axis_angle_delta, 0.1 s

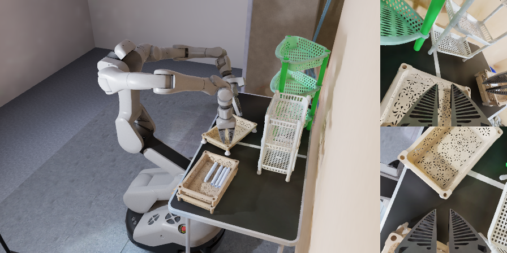R 557 25 125, 6 13 -99, 93 36 11, 26. L 563 277 155, 48 -56 -67, -18 -82 55, 28. Camera 886 -1462 1253, -28 77 -56, 94 34 0

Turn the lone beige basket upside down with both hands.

right position: -1.3 4.2 -0.9; rotation: 0.39 0.00 0.92 14.2; gripper: 2.7
left position: 0.0 0.0 0.0; rotation: -0.13 -0.03 -0.99 0.1; gripper: 3.0
